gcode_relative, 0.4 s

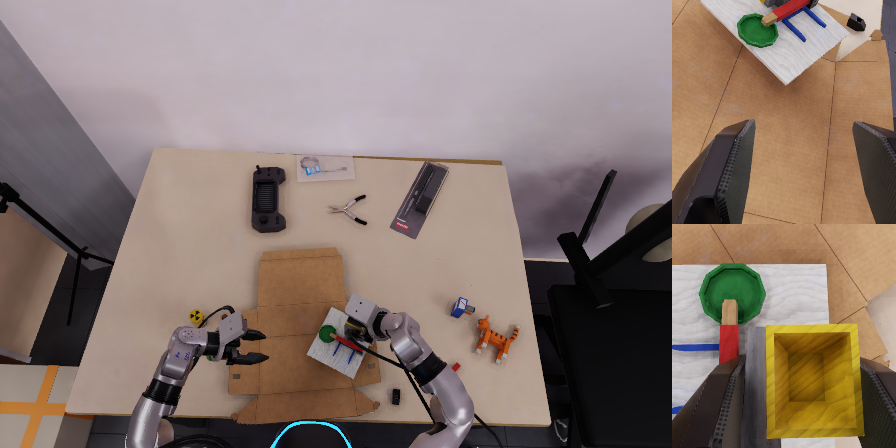R 346 -70 111, 24 55 -80, 91 -41 -1, 44. L 271 136 146, 10 -86 -51, -91 -28 30, 48. Camera 67 -23 1098, 48 1 -87, 5 -100 2

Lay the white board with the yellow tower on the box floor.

T1 G91 G1 X-15.3 Y29.2 Z-12.6 A-0.1 B-0.1 C12.8 S30.2
T2 G91 G1 X0.0 Y0.0 Z0.0 A0.0 B0.0 C0.0 S49.6
